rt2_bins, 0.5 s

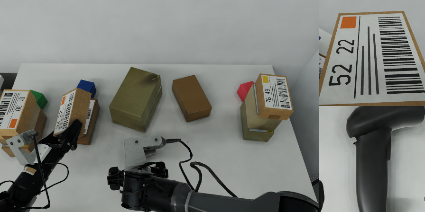R 217 27 95, 43 5 -90, 12 -99 0, 93. L 310 206 177, 93 -37 -10, -20 -69 69, 80. Camera -19 -9 779, 55 -3 -83, -1 -100 3

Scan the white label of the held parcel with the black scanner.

0 147 127 94 129 130 126 0 128 128 128 128 128 129 148
